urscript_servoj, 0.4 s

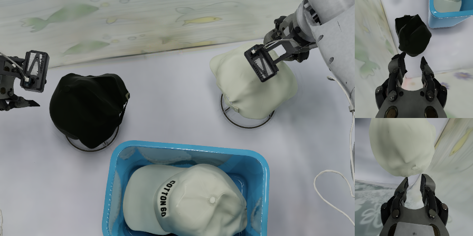R joints 29 -83 -84 -42 -49 -52 -44, 596 -232 235, 9 21 -97, 90 40 17, 32. L joints -28 -71 84 -37 61 -52 78, 548 274 293, -4 -53 -85, -96 25 -12, 36. Camera 193 41 1269, 26 -4 -96, -14 -99 0
servoj([0.5069, -1.4527, -1.4577, -0.7258, -0.8606, -0.9012, -0.7740]) # right
rq_move(187) # right
servoj([-0.4868, -1.2374, 1.4578, -0.6434, 1.0643, -0.9141, 1.3672]) # left
rq_move(180) # left

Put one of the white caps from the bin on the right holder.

servoj([0.5723, -1.4763, -1.5466, -0.7590, -0.8655, -0.8316, -0.8516]) # right
rq_move(178) # right
rq_move(178) # left
